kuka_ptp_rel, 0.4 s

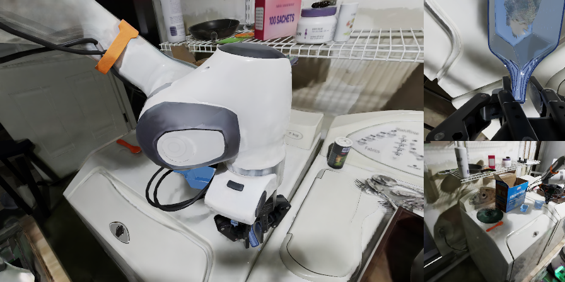R joints -36 13 -10 -123 1 138 80, 398 -409 52, 0 -3 -100, 82 -57 1, 21. Camera 198 -513 442, 60 56 -57, 63 -77 -9

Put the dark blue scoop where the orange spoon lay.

PTP_REL {A1 0.14, A2 0.00, A3 -0.10, A4 -0.09, A5 -0.14, A6 0.08, A7 0.22}
GRIP(39.5)
